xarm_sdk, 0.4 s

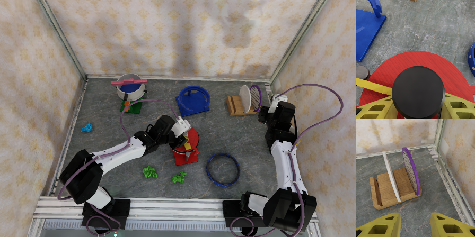R 387 -397 231, 83 -20 -53, -23 -97 1, 23. L 300 -26 133, 42 -62 -66, -83 -56 0, 34. Camera -108 11 995, 50 -1 -87, 1 -100 2
right.set_servo_cartesian([387.0, -397.5, 230.8, 179.2, -58.3, -12.7])
right.set_gripper_position(213)
left.set_servo_cartesian([300.0, -25.8, 132.9, 179.8, -48.5, -55.7])
left.set_gripper_position(310)

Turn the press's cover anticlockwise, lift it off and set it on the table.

right.set_servo_cartesian([386.9, -397.5, 230.6, 179.2, -58.2, -12.7])
right.set_gripper_position(216)
left.set_servo_cartesian([297.0, -25.6, 186.8, 179.8, -49.5, -56.3])
left.set_gripper_position(135)
